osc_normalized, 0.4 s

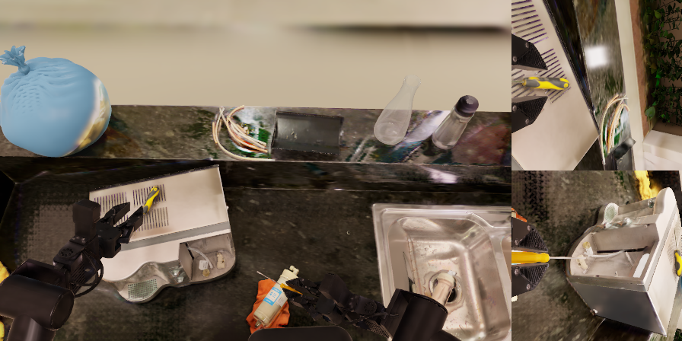R 305 -19 209, 37 73 -58, 89 -46 -1, 14. L 464 389 329, 79 -24 -56, -28 -96 1, 32. Camera 45 44 1298, 49 3 -87, 3 -100 -2

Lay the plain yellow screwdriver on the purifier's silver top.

[0.186, 0.218, 0.217, 0.018, -0.007, 0.010, 1.00, 0.000, 0.000, 0.000, 0.000, 0.000, 0.000, 0.36]
